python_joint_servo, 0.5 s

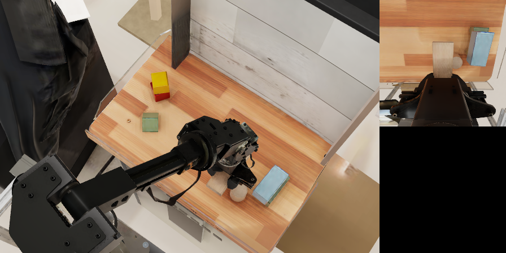R joints -14 -2 38 1 54 -16, 232 -68 93, -2 -1 -100, 0 -100 1, 29. Camera 17 -154 870, 30 21 -93, 58 -81 0
arm.servo_j([-0.237, -0.029, 0.669, 0.010, 0.941, -0.272])
arm.gripper.move(0.029)

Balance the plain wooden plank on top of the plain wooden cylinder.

arm.servo_j([-0.345, 0.044, 0.700, 0.005, 0.832, -0.373])
arm.gripper.move(0.000)
